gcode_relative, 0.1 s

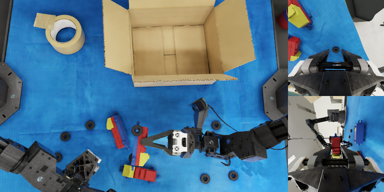R -135 -6 139, 6 100 -2, 1 -2 -100, 31. L -231 170 23, -1 -2 -100, -81 58 -1, 43. Camera -162 14 789, 21 -2 -98, 2 -100 2

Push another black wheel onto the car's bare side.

T1 G91 G1 X0.0 Y0.0 Z0.0 A0.0 B0.0 C0.0 S16.7
T2 G91 G1 X0.1 Y-0.3 Z-0.4 A0.0 B0.0 C0.0 S44.3
